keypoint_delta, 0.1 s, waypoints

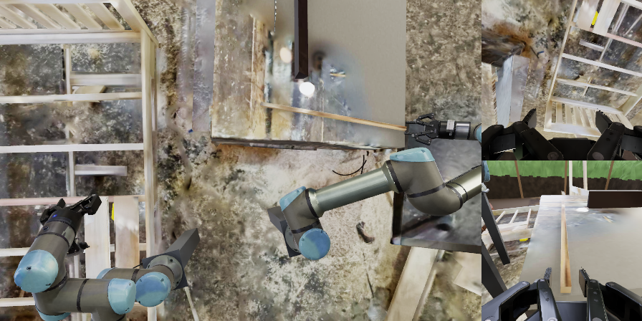R 763 1354 239, -86 49 14, 16 -1 99, 44. L -454 948 -40, -15 86 49, -96 -1 -27, 88. Camera 1390, 2 100 7, 100 -2 0

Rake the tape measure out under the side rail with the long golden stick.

R473515505500500505498500496
